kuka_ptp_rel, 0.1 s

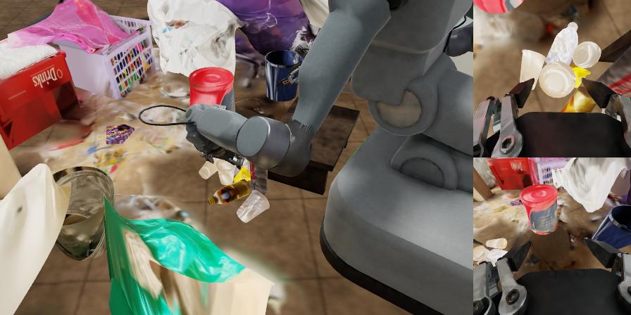R joints -92 67 23 115 21 -27 8, 415 -220 212, 80 10 -60, 13 -99 1, 101. L joints 49 -56 9 -77 8 20 50, 407 121 53, 13 -49 -86, -97 -26 0, 90. Camera -255 994 928, 46 -65 -61, -81 -58 0

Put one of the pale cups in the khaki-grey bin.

L: PTP_REL {A1 -0.13, A2 -0.27, A3 0.12, A4 0.47, A5 0.12, A6 -0.17, A7 -0.11}
L: GRIP(89.5)
